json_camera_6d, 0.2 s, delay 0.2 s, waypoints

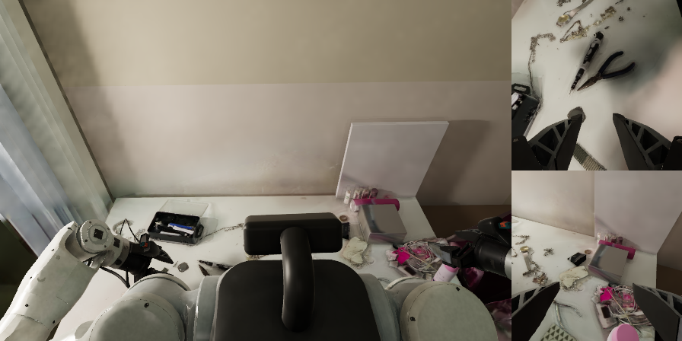R 454 169 748, -30 -7 95, 92 -27 27, 80. L -246 276 887, 58 46 67, 11 78 -62, 34. Camera 876, -1 -75 -67
{"right": {"position": [0.454, 0.169, 0.748], "rotation": [-0.237, -0.961, -0.142, 0.924, -0.268, 0.271], "gripper": 0.080}, "left": {"position": [-0.246, 0.276, 0.887], "rotation": [0.807, -0.432, -0.402, 0.105, 0.776, -0.622], "gripper": 0.034}}

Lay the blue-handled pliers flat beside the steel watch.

{"right": {"position": [0.454, 0.169, 0.748], "rotation": [-0.237, -0.961, -0.142, 0.924, -0.268, 0.271], "gripper": 0.080}, "left": {"position": [-0.230, 0.275, 0.896], "rotation": [0.834, -0.291, -0.468, -0.082, 0.774, -0.628], "gripper": 0.034}}
